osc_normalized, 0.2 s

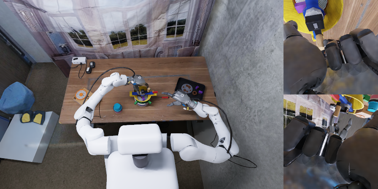R 379 -215 248, 34 61 -71, -66 -39 -65, 92, tips -66 -117 229, -63 -232 227, -17 -148 130, 6 -146 128, 25 -145 122. L 487 -31 209, 0 0 -100, 66 -75 0, 72, tips -88 126 220, -90 211 218, -37 148 124, -17 150 123, 3 155 118. Camera -130 -5 1335, 46 -2 -89, -5 -100 -1

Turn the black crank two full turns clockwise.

[0.000, 0.000, 0.000, 0.000, 0.000, 0.000, -0.97, 0.000, 0.000, 0.000, 0.000, 0.000, 0.000, 0.000, 0.000, 0.000, 0.000, 0.000, 0.000, 0.000, 0.000, 0.000, -0.156, -0.004, 0.000, 0.000, 0.000, 0.000, -0.60, 0.000, 0.000, 0.000, 0.000, 0.000, 0.000, 0.000, 0.000, 0.000, 0.000, 0.000, 0.000, 0.000, 0.000, 0.000]
